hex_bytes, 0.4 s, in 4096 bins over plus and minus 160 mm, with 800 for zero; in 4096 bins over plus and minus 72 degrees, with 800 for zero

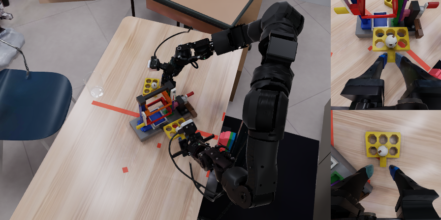R -5 1107 843, -37 93 3, 10 1 99, 38. L 69 1071 568, -37 62 70, 88 -1 48, 17. Camera 1151, 0 84 54, 100 0 0

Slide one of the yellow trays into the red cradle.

8008008008008008009748E87088998217FE7DFFFF
